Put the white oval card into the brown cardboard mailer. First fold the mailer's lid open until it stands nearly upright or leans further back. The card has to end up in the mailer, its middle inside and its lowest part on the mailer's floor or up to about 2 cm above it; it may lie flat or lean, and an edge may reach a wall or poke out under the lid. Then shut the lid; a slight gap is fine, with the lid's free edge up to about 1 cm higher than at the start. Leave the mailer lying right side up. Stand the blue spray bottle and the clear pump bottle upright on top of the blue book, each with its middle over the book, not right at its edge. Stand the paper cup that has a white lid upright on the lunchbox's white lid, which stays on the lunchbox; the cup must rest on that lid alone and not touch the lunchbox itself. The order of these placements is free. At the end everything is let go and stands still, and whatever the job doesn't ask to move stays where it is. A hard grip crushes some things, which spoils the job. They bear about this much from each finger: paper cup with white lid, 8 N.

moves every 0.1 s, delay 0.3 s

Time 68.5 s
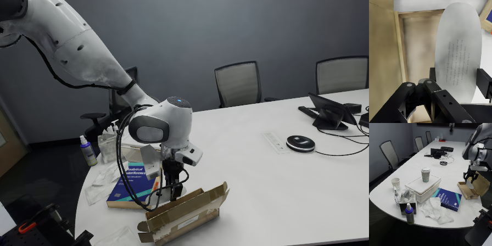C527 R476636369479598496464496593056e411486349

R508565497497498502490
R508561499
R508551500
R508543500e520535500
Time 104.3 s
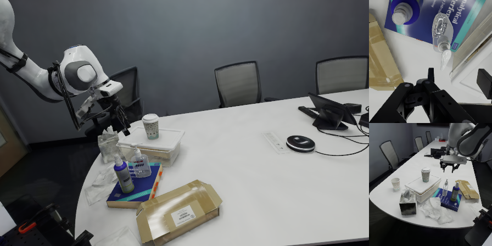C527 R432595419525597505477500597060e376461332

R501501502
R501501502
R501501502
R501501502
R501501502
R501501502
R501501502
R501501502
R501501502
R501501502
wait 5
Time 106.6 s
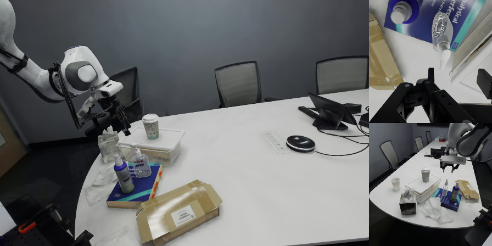C527 R433595419525597505477501597060e376461333

hold
hold
hold
hold
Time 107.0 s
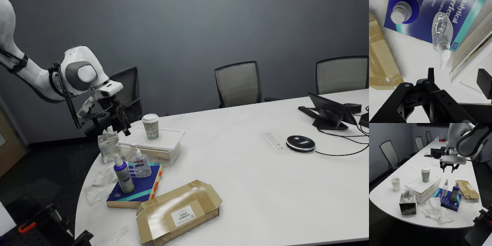C527 R433595419525597505477501597060e376461333

done
